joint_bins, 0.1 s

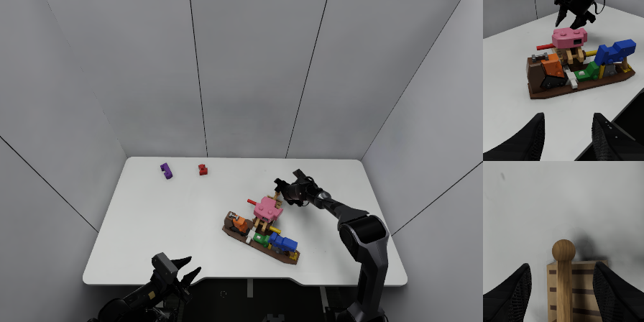R joints 20 118 -77 4 22 55, 465 -133 74, 49 23 -84, -50 -72 -48, 46. L joints -28 10 -16 -19 38 21, 123 184 216, 65 -62 -44, -69 -73 1, 34. Camera -101 59 970, 63 -2 -77, 0 -100 2

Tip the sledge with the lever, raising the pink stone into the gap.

128 128 128 128 128 127 119 128 128 128 128 128 128 88
